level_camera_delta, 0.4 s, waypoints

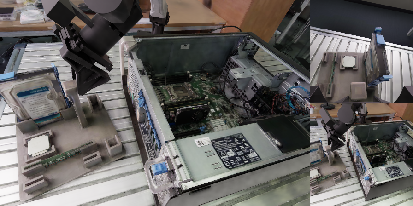R -135 260 287, -68 66 -31, -48 -8 87, 45. Camera 397, 8 73 68, 99 -11 0

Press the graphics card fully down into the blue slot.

R522410523492500501499
